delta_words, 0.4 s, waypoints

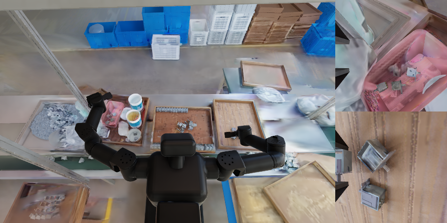R 590 1234 582, 33 88 34, -6 -34 94, 47. L -601 1045 739, -34 92 21, 55 37 -75, 38. Camera 1274, -2 83 56, 100 2 0

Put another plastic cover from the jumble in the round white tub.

R down 2 near 2 tipaway 0 open 15 L right 0 open 1
